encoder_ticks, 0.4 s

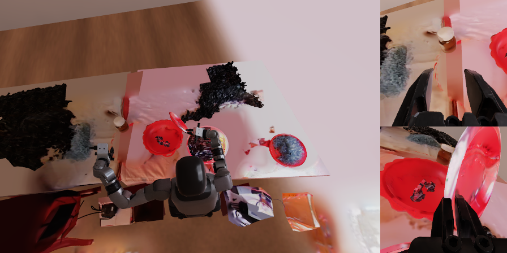R joints -42 -7 -3 23 -9 -5 67, 355 16 149, 31 93 -20, 91 -23 35, 3. L joints 18 75 66 4 -32 50 -53, 237 429 253, 86 5 -51, -7 -97 -21, 36. Camera -194 7 1223, 47 -2 -88, -7 -100 -2
1569,1966,2013,2313,1942,1987,2807,3,2257,2901,2796,2092,1682,2614,1446,36

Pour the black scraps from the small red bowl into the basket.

1732,1909,1777,2216,1662,1822,2740,0,2257,2901,2796,2092,1682,2614,1446,36
